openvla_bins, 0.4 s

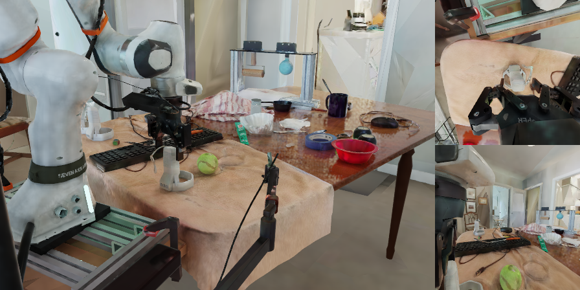R -129 28 1072, -1 94 34, -76 -22 61, 73. Camera 492, 0 -94 -34

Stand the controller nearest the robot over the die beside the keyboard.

129 127 128 128 128 128 35
